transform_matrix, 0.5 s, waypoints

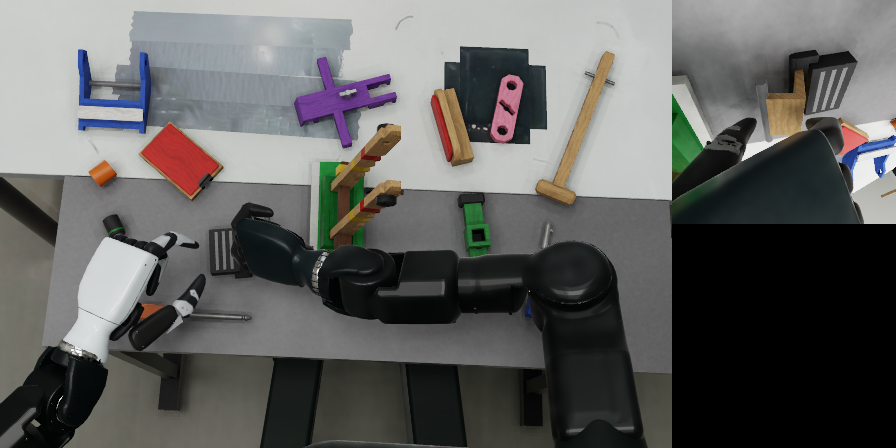R 413 140 34, 47 27 -84, -10 96 25, 44, tips -10 62 197, -4 121 196, -15 81 136, -37 91 130, -58 103 126. L 356 205 120, 33 -89 -32, 88 17 43, 32, tips 17 56 192, 26 140 188, 33 95 136, 54 101 128, 77 112 122. Camera 129 26 1140, 26 1 -96, 3 -100 0
right matrix: -0.875 -0.102 0.472 0.413 0.034 0.962 0.272 0.140 -0.482 0.254 -0.838 0.034; gripper: 0.044; thumb: -0.010 0.062 0.197; index: -0.004 0.121 0.196; middle: -0.015 0.081 0.136; ring: -0.037 0.091 0.130; little: -0.058 0.103 0.126
left matrix: 0.332 0.884 0.329 0.356 0.422 0.172 -0.890 0.205 -0.843 0.434 -0.316 0.120; gripper: 0.032; thumb: 0.017 0.056 0.192; index: 0.026 0.140 0.188; middle: 0.033 0.095 0.136; ring: 0.054 0.101 0.128; little: 0.077 0.112 0.122

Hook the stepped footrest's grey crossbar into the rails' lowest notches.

right matrix: -0.875 -0.103 0.472 0.412 0.034 0.961 0.273 0.140 -0.482 0.255 -0.838 0.031; gripper: 0.004; thumb: -0.011 0.067 0.197; index: -0.005 0.118 0.195
left matrix: 0.331 0.884 0.329 0.356 0.423 0.173 -0.890 0.205 -0.844 0.434 -0.316 0.120; gripper: 0.037
